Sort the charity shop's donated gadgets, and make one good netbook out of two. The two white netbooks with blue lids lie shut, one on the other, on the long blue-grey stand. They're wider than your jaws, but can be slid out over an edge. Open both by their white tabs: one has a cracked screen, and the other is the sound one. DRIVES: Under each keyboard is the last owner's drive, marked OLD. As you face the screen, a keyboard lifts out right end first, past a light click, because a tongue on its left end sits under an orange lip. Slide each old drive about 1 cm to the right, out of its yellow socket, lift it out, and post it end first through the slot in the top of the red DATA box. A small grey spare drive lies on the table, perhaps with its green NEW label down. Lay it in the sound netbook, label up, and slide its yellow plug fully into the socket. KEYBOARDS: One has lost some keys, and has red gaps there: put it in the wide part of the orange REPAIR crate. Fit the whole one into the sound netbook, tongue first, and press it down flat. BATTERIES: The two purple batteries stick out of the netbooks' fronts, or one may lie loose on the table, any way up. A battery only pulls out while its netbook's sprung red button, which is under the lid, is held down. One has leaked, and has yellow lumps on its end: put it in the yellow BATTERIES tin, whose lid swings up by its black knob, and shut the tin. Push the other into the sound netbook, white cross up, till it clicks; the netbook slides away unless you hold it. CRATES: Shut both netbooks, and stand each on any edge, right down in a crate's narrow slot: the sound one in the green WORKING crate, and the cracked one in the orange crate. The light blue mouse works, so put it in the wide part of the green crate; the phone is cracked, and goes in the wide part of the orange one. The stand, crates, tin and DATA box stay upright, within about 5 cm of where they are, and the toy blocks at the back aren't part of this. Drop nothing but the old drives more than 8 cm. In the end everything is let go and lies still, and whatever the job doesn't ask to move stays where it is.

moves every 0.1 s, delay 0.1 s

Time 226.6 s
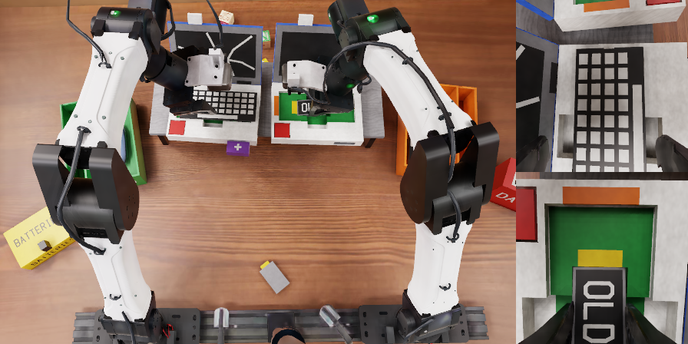C572 R523695348464593498501503600033 L476685349555583505493511401072

R502502502500502497490
hold
hold
hold
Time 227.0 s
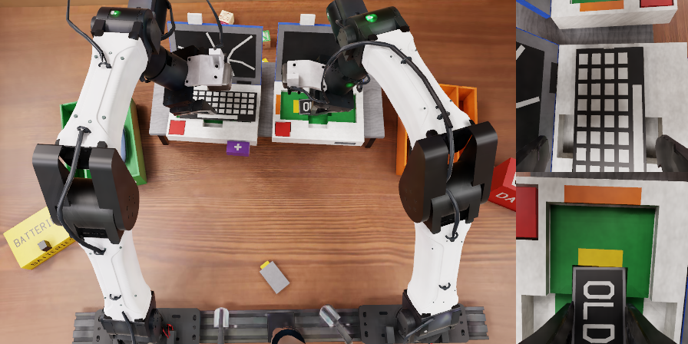C572 R524695348467594499502502600033 L476685349555583505493511401072

hold
hold
hold
hold
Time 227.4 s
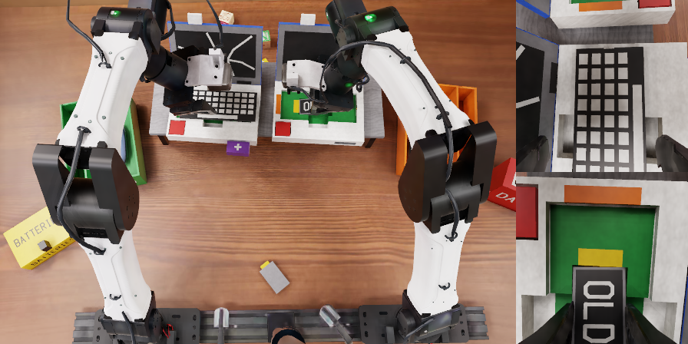C572 R524695348468595499503502600033 L476685349555583505493511401072

hold
R501499499
R504499499
R504499499
R503499499
R503500499
R503499499
R503499499
R503499499
R503499499
R502499498
R501500498
R501500498
R501500498
R501500498
R501499498
R500498499
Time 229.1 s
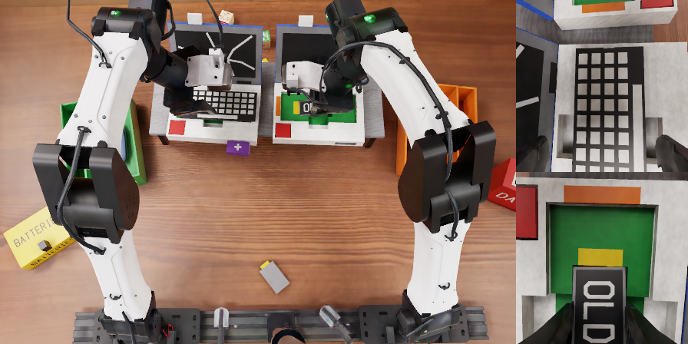C572 R524696348468595498502503600033 L476685349555583505493510401072

R501498499
R501498500
R501498500
R501498500
R501498500
R501498500
R501498501
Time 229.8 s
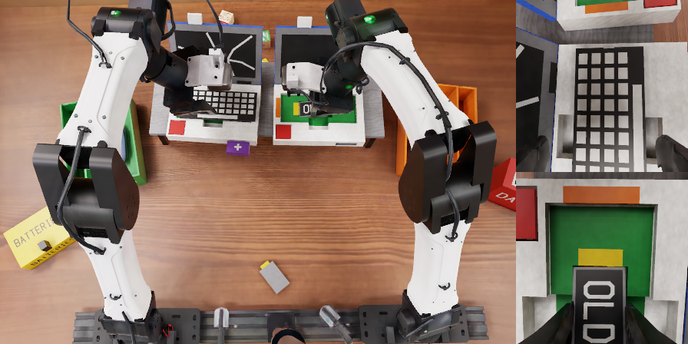C572 R524696347468595497502503600033 L476685349555583505493510401072

R501498501
R500498501
R500498501
R501498501
R502498501
R504498502
R504498502
R503499502
hold
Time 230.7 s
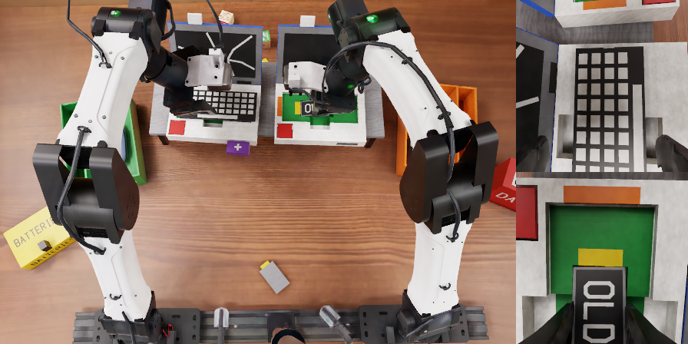C572 R525696347468595498502503600033 L476685349555583505493510401072

hold
hold
R500500500501500505490 L513500496498500494460
R501501500502501510490 L527501493496500488460
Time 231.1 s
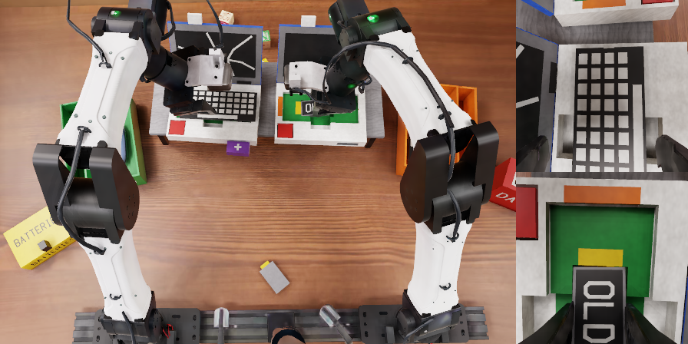C572 R525696347467595498502503600033 L476685349556583505493510401061

R501503500502502514490 L538501489493500482460
R499503499501502516490 L546497486492501479467
R496502498500501512490 L548495485492500478479
R494501497499500508490 L546495485492500478500
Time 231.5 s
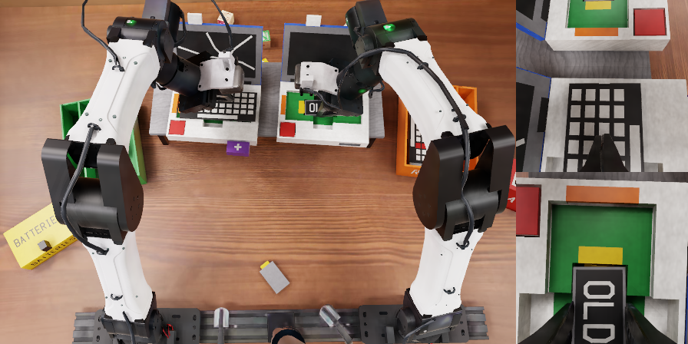C572 R527697348457590502505500600033 L485688348566575501494507400000

R493500498499499505490 L533493487493500483500
R494500499500499504490 L528490488494500486500
R495500500500499503490 L526491491496499488500
R495500500 L526493490497500490500
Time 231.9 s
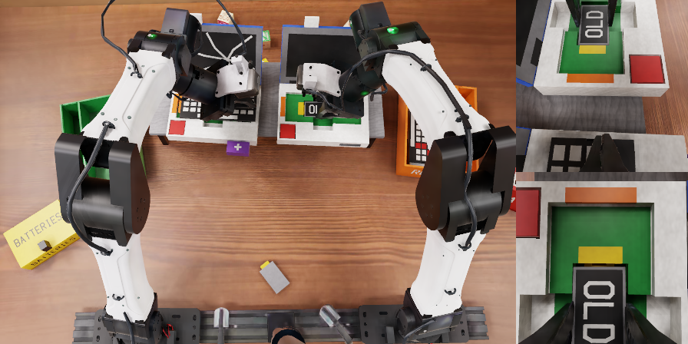C572 R526697347454589501505501600033 L495690345576564498495503400000

R496500501 L519490489497500492500
R497500501 L516487491498500493500
R498501501 L513486493499500493500
L514486493500500493500
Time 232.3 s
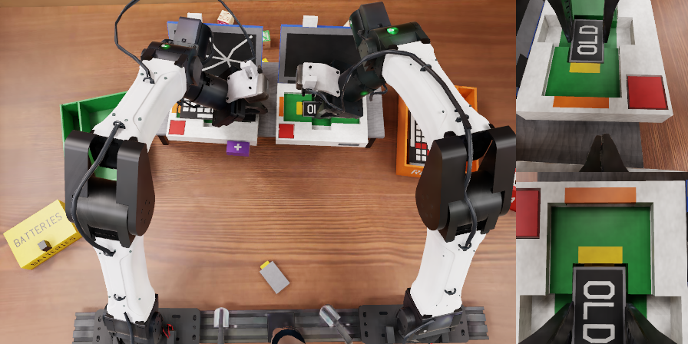C572 R526696347452588501505501600033 L500692344580560496496499400000

L514486493500500493500
L513485493500500494500
L513483493500501494500
L513483493501501494500
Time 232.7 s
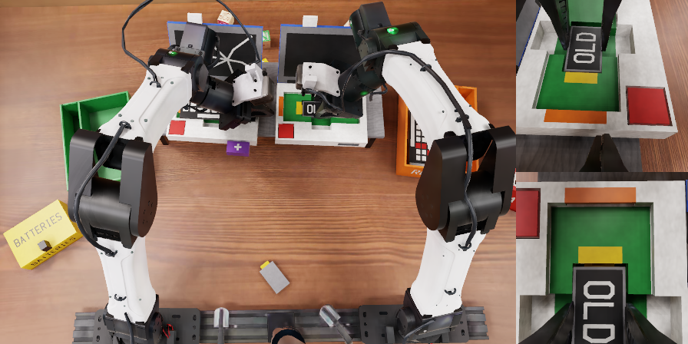C572 R525696347452588501505501600033 L504694343582558496496497400000

L510483494501501495500
L507483494501501496500
L506482495502501496500
L506482495502501496500
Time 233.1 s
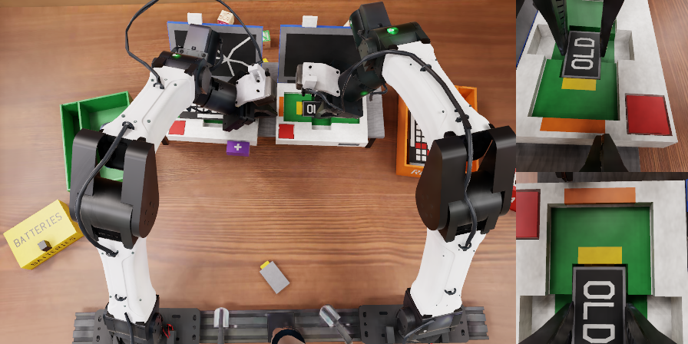C572 R525696347452588501505501600033 L505694343583556496497497400000

L506482495502501496500
L505482495502502496500
L505483496503502497500
L503486498503501498500
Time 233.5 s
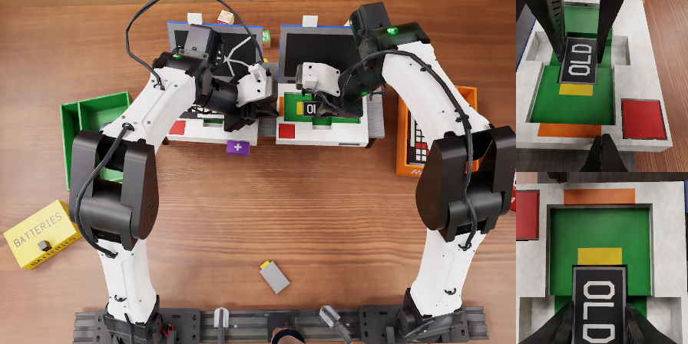C572 R525696347452588501505501600033 L506692342584555495496497400000

L500491499
L499497500
hold
L499503500
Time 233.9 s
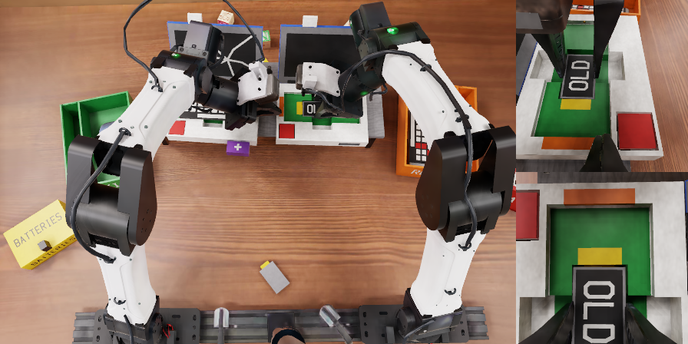C572 R525696347452588501505501600033 L507689341585553496495499400000

L499503500
L499503500
L499502501
L499502501
L499502501
L499502501
L499502501
L499502501
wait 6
L500506500
L500511500499499502500
L500516500498499503500
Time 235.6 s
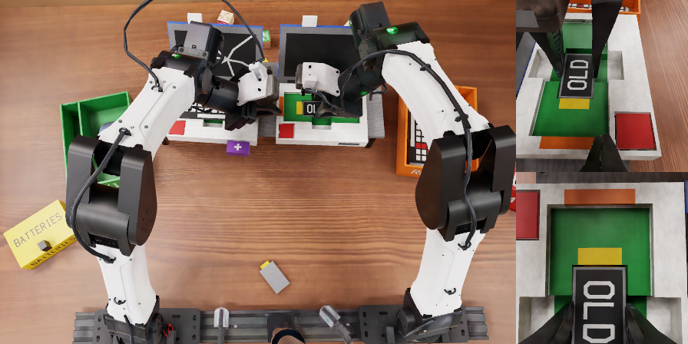C572 R525697347452588501505501600033 L507689341584554496496499400000

L500519500497498503500
L501521500497498503500
L502523498496499504500
L502521497496499503500
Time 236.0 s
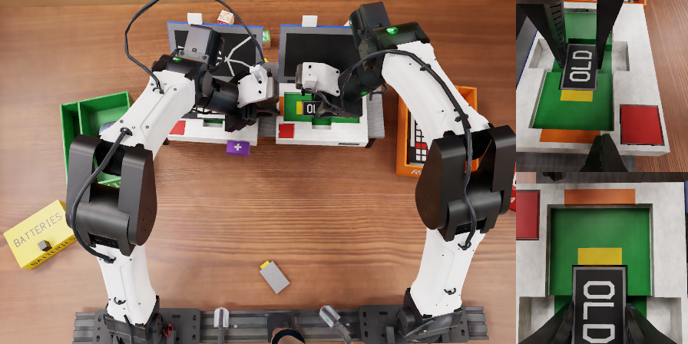C572 R525697347452588501505501600033 L506692342583556498497500400000

R501500499 L503521498496499503500
R502500499 L502521497496499503500
R503499499 L502524497496499504500
R503498499 L502524496496500504500
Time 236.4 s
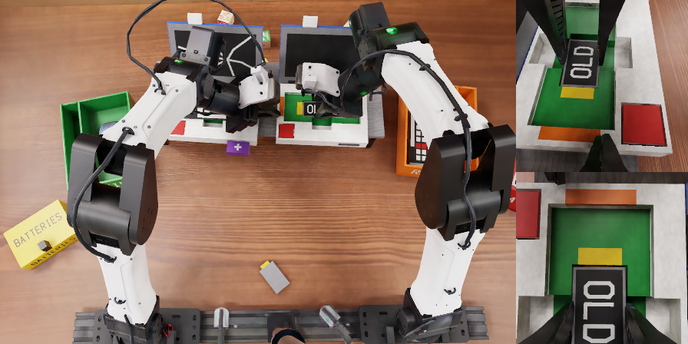C572 R526697347453588501505501600033 L506693342583556498498500400000

R505499499 L501524496495500504500
R507499499 L501524496495500505500
R506499499 L501524496496500505500
R506499499 L501524496496500505500
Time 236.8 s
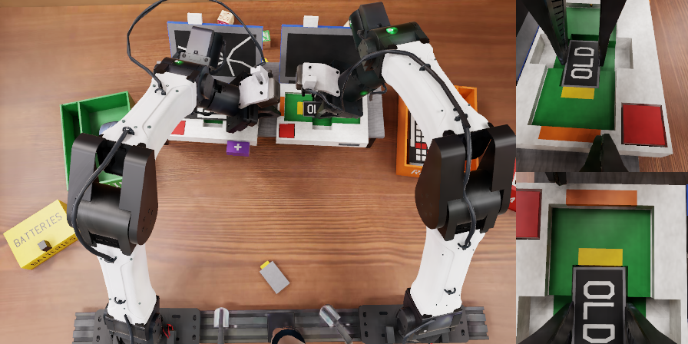C572 R526697347453588501504501600033 L507693342583555498498500400000

R506499499 L501524496495500505500
R505499498 L500524495495500505500
R505499498 L500524495495500505500
R505499498 L500524495495500505500
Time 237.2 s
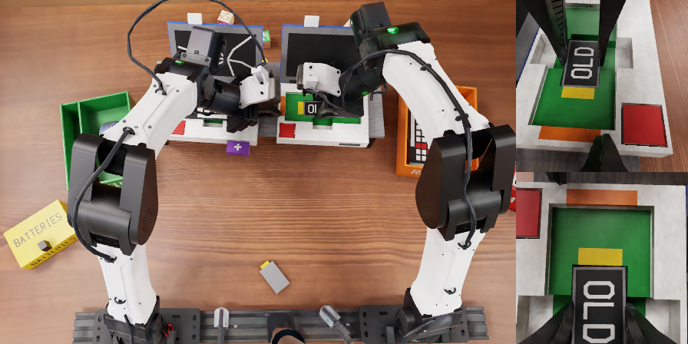C572 R526697347452588501504501600033 L507693342583555499498500400000

R504499498 L500524495495500505500
R503499498 L499524496495499505500
R503499498 L499524496495499505500
R502499498 L499524495495499505500
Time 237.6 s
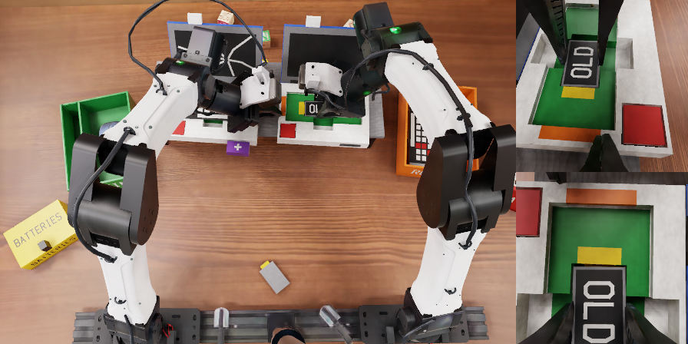C572 R527697347452587501504501600033 L507693342583555499498500400000

R501499498 L498524495495499505500
L498523495495499504500
L498523495495499504500
L498523495495500505500
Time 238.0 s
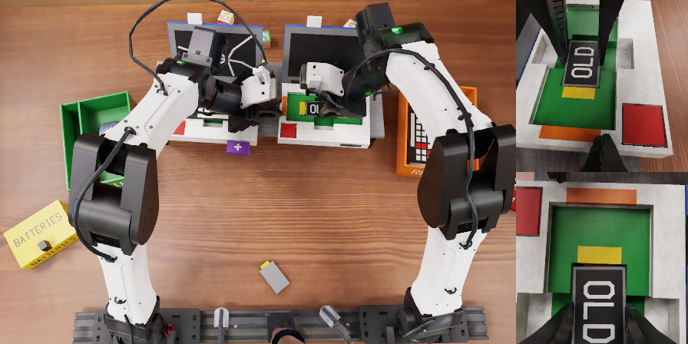C572 R527697347451587501505502600033 L508693342584555498498500400000

L498523495495500505500
L498523495495500505500
L498522496495499505500
L498522496495499505500
L498522496495499505500
L497522495495500505500
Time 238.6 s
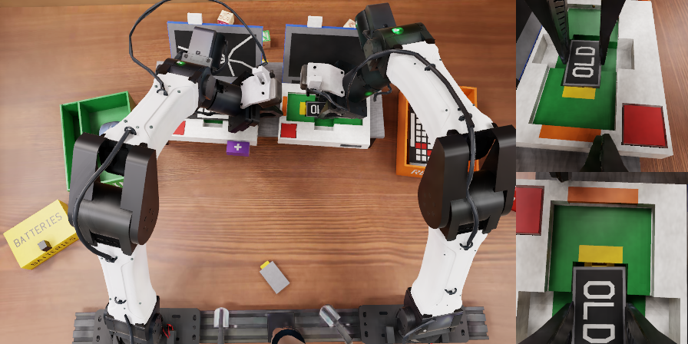C572 R527697347452587501505502600033 L508693342584555498498500400000

L497522495495500505500
L498522496496499505500
L498522496496499505500
L494524496495499506500
L492525497496498507500
L490525499497497508500
L490526498497497508500
L490526498496497508500
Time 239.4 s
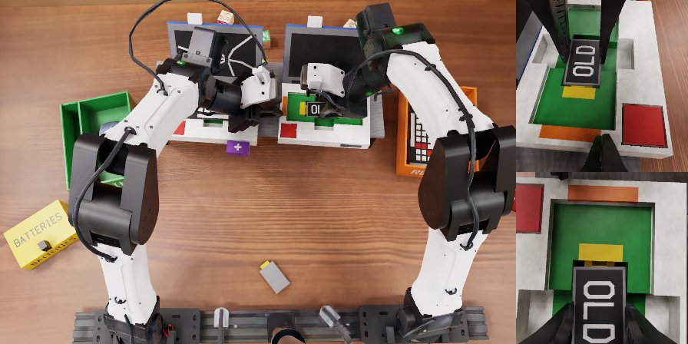C572 R528697347452588501505501600033 L508693342584554498498500400000

R502499501 L490526498496497508500
R503499501500502500490 L490525498496497508500
R504499500 L490526498496497508500
R506500500500503500490 L490525498496497508500
R505500500 L490526498496497508500
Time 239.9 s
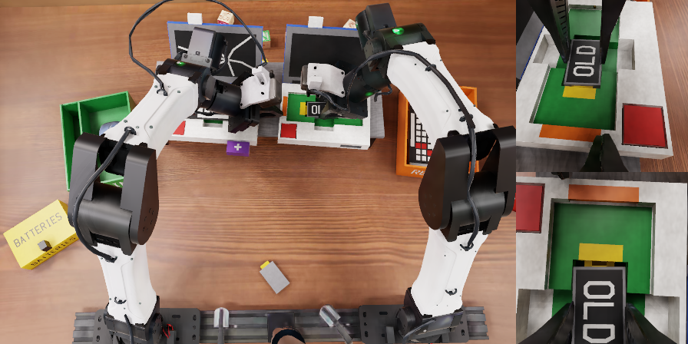C572 R528697347452588501505501600033 L508693342584554498498500400000

R504500501 L490525498496497508500
R504500501 L490526498496497509500
R503500501 L490525498496497509500
R503500501 L490525498496497509500
R503500501 L490525499497497508500
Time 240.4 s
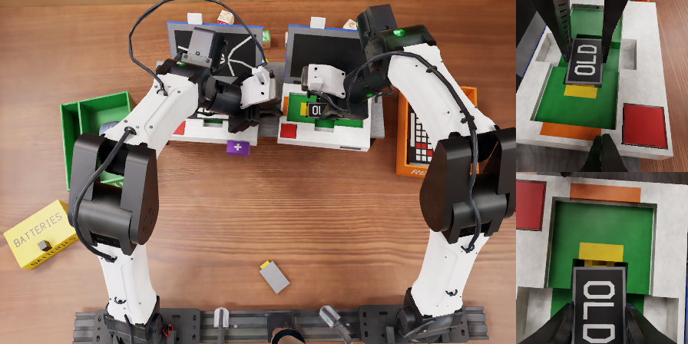C572 R528697347453588502505501600033 L508693342584554498498500400000

R503500501 L490525499497497508500
R503500502 L490525498496497509500
R502500502 L492521499497498507500
L492520499497498506500
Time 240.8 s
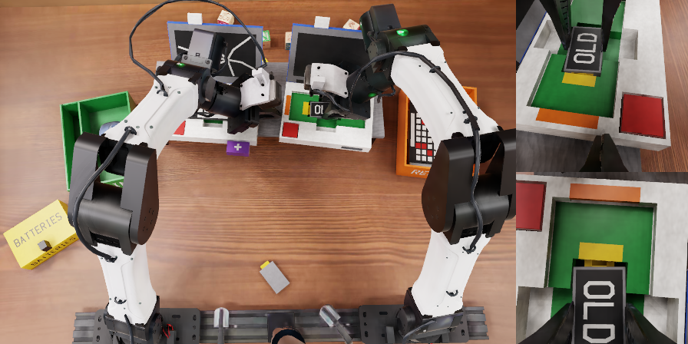C572 R530697347453588503507501600033 L507694342583556499499500400000

R497501500 L492520499497498506500
R497501500 L492520498497498506500
R497501500 L492520498496498506500
R498500500 L492520498496498506500
R498500500 L492520499497498506500
R498500500 L492520499497498506500
R498500500 L492520499497498506500
R498500500 L492520499497498506500
L492520499497498506500
R500500500500503500490 L494507499498499504500
R501500499499508500490 L497494500499500501500
R501500498499507500490 L504490506500498499500
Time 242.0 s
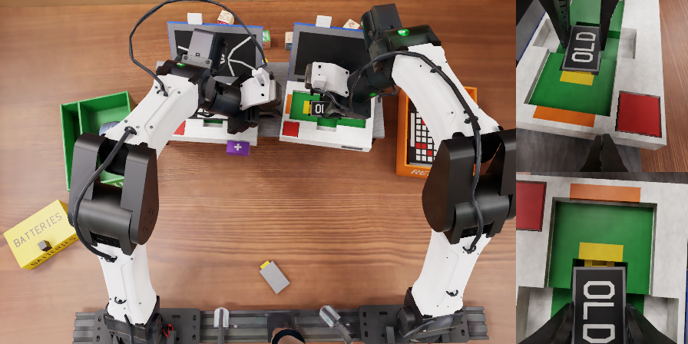C572 R530697347452588504509501600033 L507694342583556499499500400000

R502499496498505500490 L510487512501497498500
R502499497 L517487517501496497500
R502500497 L521486521501495495500
R501499497 L518486517501497495500
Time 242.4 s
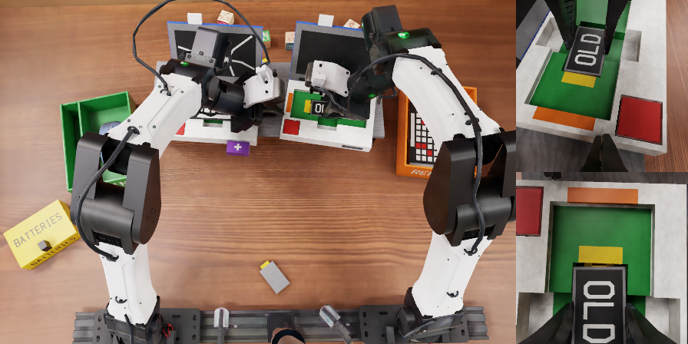C572 R530697348452588505514502599033 L509695344582557501502499400000

R500499497 L513493510500499496500
R500499497 L511499506501500496500
R499499497 L510499505502501497500
R498499498 L507503500500501499500
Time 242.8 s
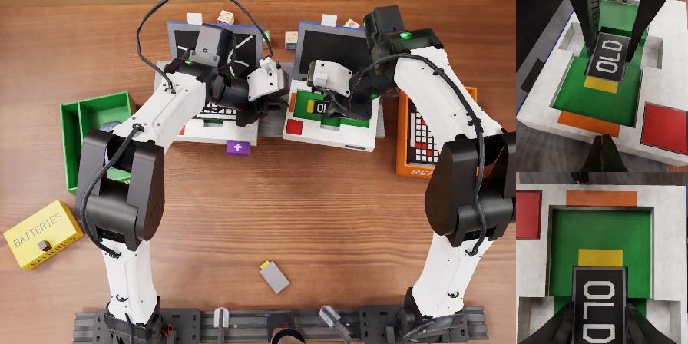C572 R531697347453588506516502599033 L511695348583555504505499400000

R498499499 L505505498499501500500
R498499499 L504508498498501501500
R498499499 L503511498498500502500
R498499499 L502513498497500502500
R498499499 L501516498497500503500
R498499499 L502516498497500503500
R498499499 L502516498497500503500
R498499499 L502516498497500503500
R498499499 L502516498497500503500
R498499499 L502516498497500503500
R498499499 L502515498497500503500
R498499499 L502515498497500503500
R498499499 L502515498497500503500
L502515498497500503500
L502515498497500503500
L502515498497500503500
L500504498498500502500
L498493499499500501500
L499493499
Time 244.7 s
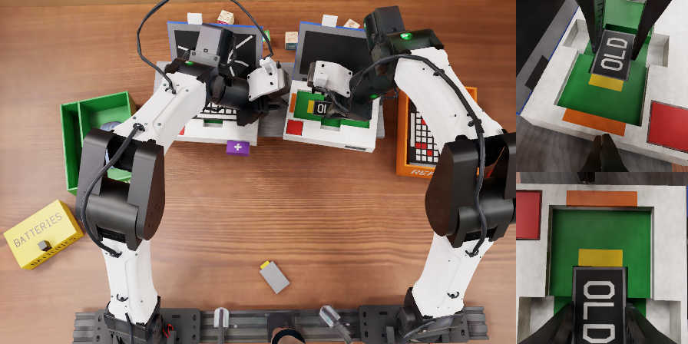C572 R531697347453588505516502599033 L510695348583556504506498400000

L498483501
L497477502502500499500
R500499502 L497472503504501498500
R497499504501497500490 L497473502505502497500
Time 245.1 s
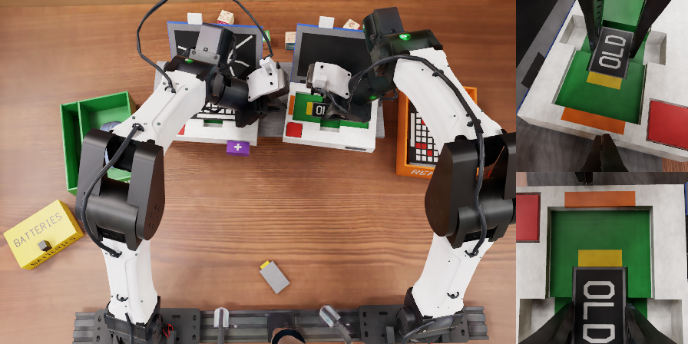C572 R530697346452588504515503599033 L510695347581558502507494400000

R495500505501495501490 L496474501507503497500
R492500507502493502490 L498474502507503496500
R490500509502492502490 L499474503507502496500
R489502510501493503490 L500474504507501496500
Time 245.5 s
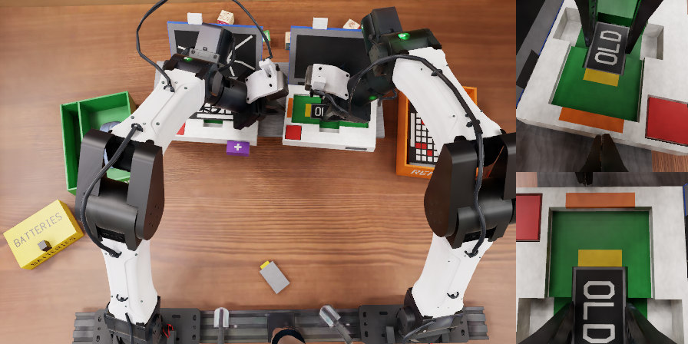C572 R529696346452588503511503599033 L509695345580559500506493400000

R487504510501492503490 L501474504507501496500
R485504509500491504490 L500474505507501496500
R484504508500492505490 L500474505507501496500
R485504506500494505490 L501476504506502496500
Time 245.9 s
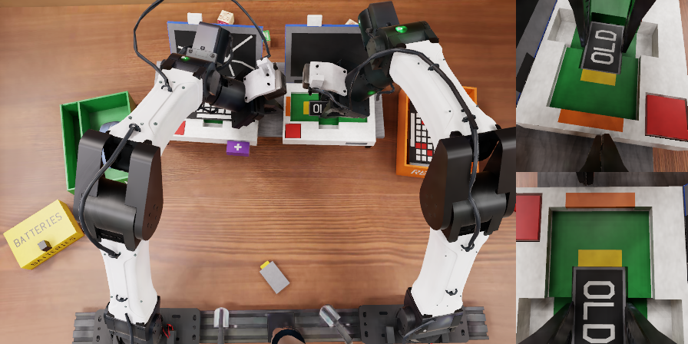C572 R528696347452588501505501600033 L508694346581559501506494400000

R487505503499495504490 L503481503505502496500
R491506504499497502490 L504486502504502497500
R492507504498498502490 L504488501503501497500
R492507504498498502490 L504489502502501497500
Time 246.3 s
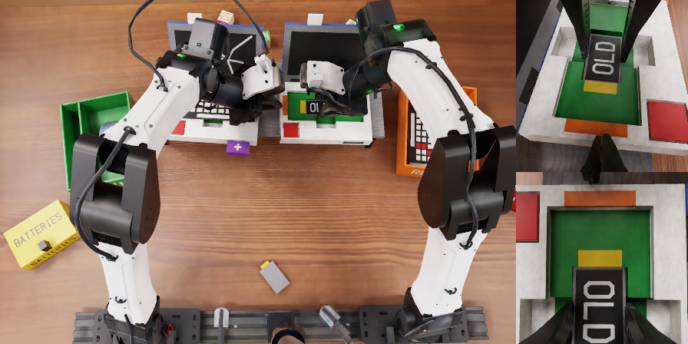C572 R527695347450587500502501600033 L507691346581559503506497400000

R493508505498498502490 L504491501502501497500
R494508504 L503494500
R502508503 L501498499
R510508504500502496490
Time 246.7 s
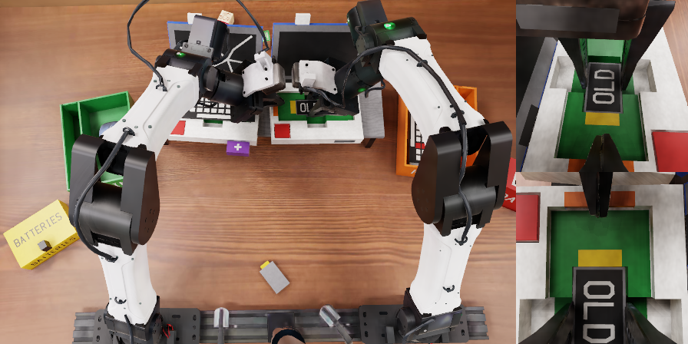C572 R522695347445584497498502600033 L508689347583556503504498400000

R512506505500502496490
R511505504500502496490
R509505503501502496490
R509504502500502496490 L499502500
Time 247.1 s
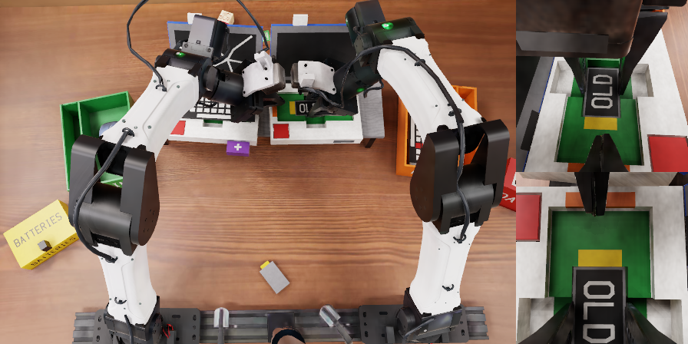C572 R522696347446584497497502600033 L508688346583556503504499400000

R508503500500501497490 L499502500
R506502501 L499502500
R503501500 L499503500
L499503500
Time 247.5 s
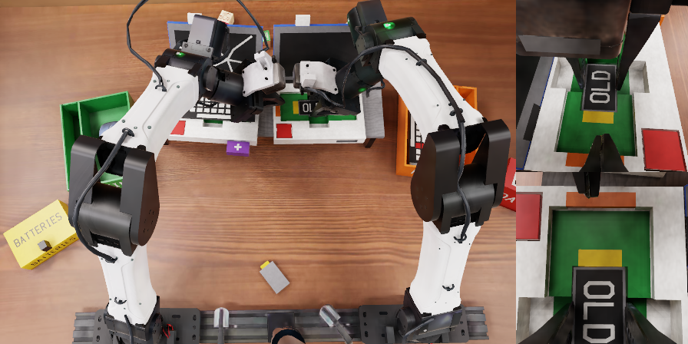C572 R524697348448586498498502600033 L508688346583556503504499400000

L499503500
L499502500
L499502500
L500502500
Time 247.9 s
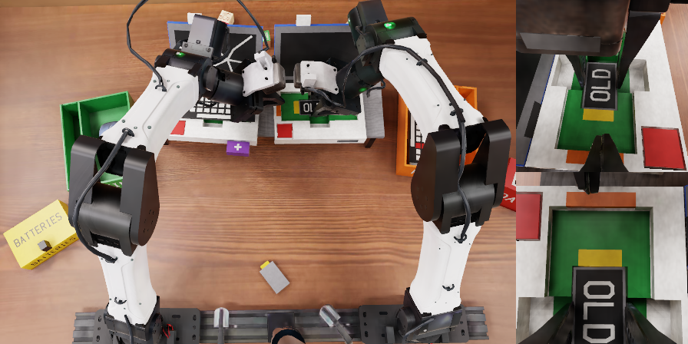C572 R524697348449586498499502600033 L508688347583556503504499400000

hold
hold
hold
hold
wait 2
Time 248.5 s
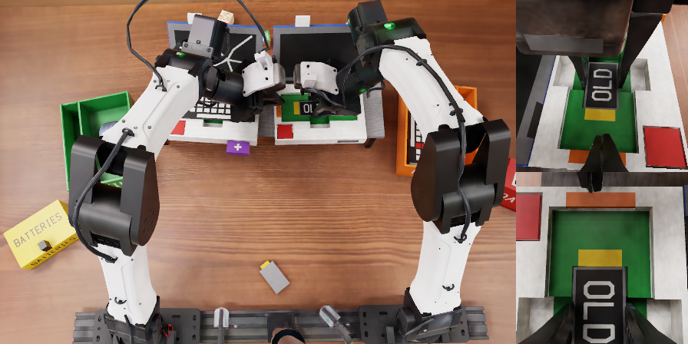C572 R524697348449586497499502600033 L508689347583556503505499400000

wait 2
L500506500
L501511500
L501511499
L500515497497500501500
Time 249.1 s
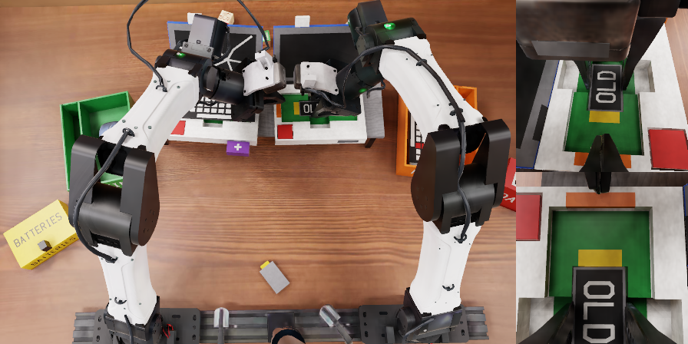C572 R524697348449586497498502600033 L509689347583556504504501400000

L500517497497499501500
L500519498497499501500
L500518496496499501500
L499517497496499502500
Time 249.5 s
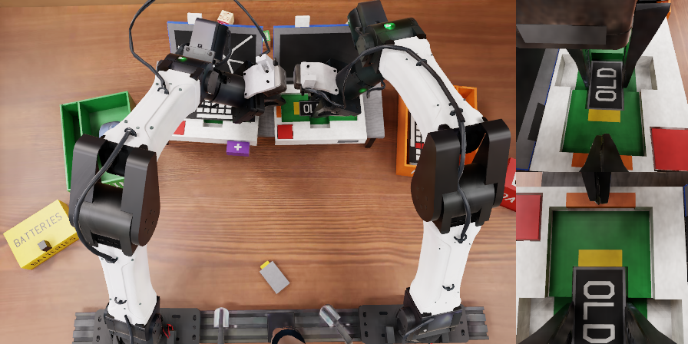C572 R524697348449586497498502600033 L509690347583556505505502400000

L497519497495499503500
L496519498495499503500
L497519497495499503500
L497518497495499502500
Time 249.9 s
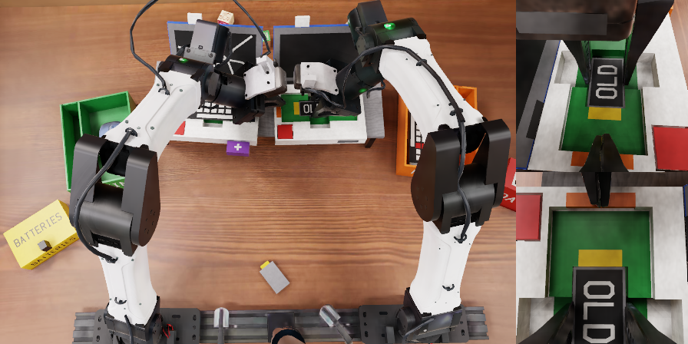C572 R524697348449586497498502600033 L509691347582557506505502400000

L497518497495499502500
L498517496495499502500
L498516497495499501500
L498516497495499501500
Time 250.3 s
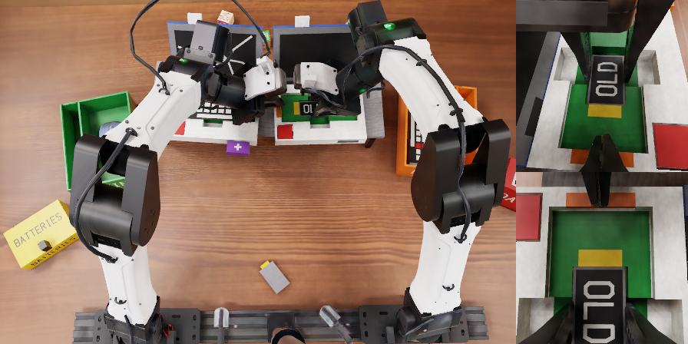C572 R524697348449586497498502600033 L509692347582557506506502400000

L499514498496500501500
L499511499497500501500
L499510499
L499510499
L499510500
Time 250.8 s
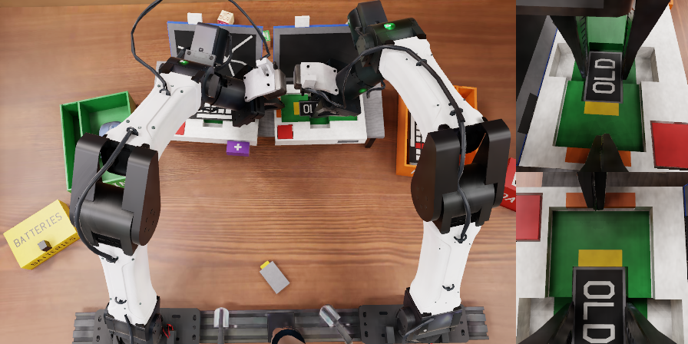C572 R524697348449586497498502600033 L509693347582557505506500400000

L499510500
L496513500497499503500
L494516500497498504500
L492519500497498505500
L491521500497497506500
L491522499497497507500
R503499501 L492521499497497507500
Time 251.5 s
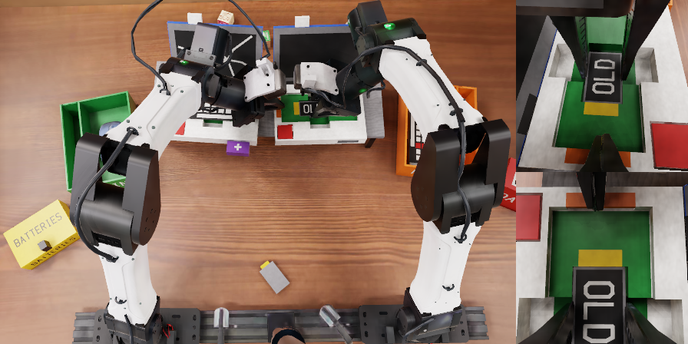C572 R524697348449586497498502600033 L509693347582557505506500400000

R505499500 L492521498497498506500
R507499501 L492521498497497506500
R509499501 L492521498497498506500
R508499501 L491521498497497507500
R508498502 L491521499497497507500
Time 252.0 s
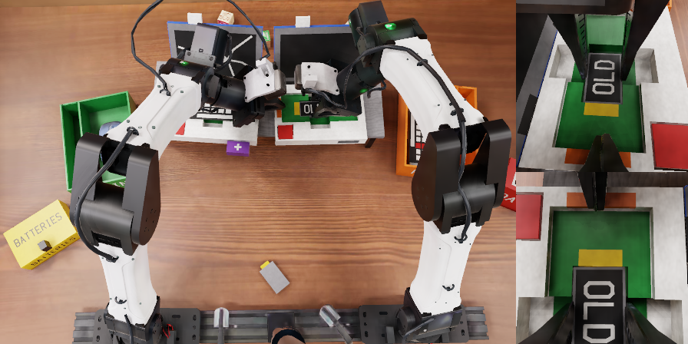C572 R524697348448585497498502600033 L509693347583556505505500400000

R508498502 L491521498497497507500
R507498502 L491521498497497507500
R507498502 L491521499497497507500
R507498502 L491521498496497507500
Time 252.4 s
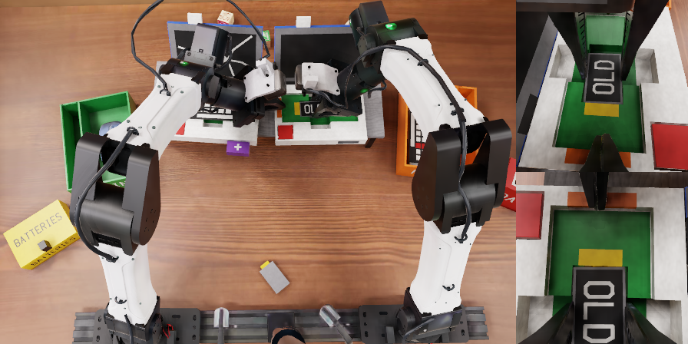C572 R524697348448585497497502600033 L509693347583556505505500400000

R506498502 L491521498497497507500
R503498502 L491521499497497507500
L491521498496497508500
R498501501 L491521498497497508500
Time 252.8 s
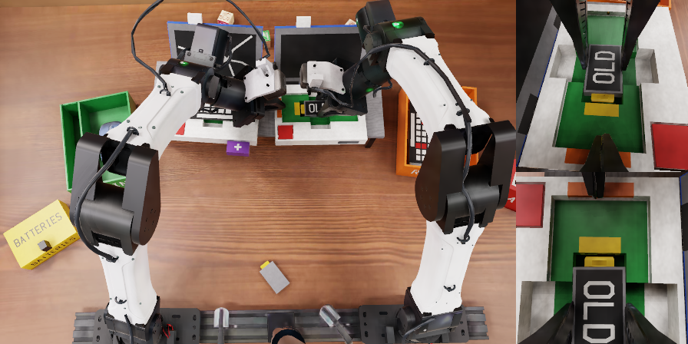C572 R526697348448585497498502600033 L509693347583556505505500400000

R498502501 L491521499497497508500
R499502501 L490521499497497508500
R499502501 L490521499497497508500
R499502501 L490521499497497508500
R499502501 L491521499497497508500
L491521499497497507500
L490521499497497508500
L490521499497497508500
L491521499497497508500
L491521499497497507500
L490521499497497507500
L490521499497497508500
L491521498497497508500
R500496501501500500490 L491521498497497508500
R500491501502500501490 L491521499497497508500
R500487501504500501490 L489507499498498505500
R500482502505500502490 L487493500499499503500
R500483501504500502490 L485478500500499501500
R499483500504499502490 L483464501503500499500
R499484501504499502490 L487465505506500499500
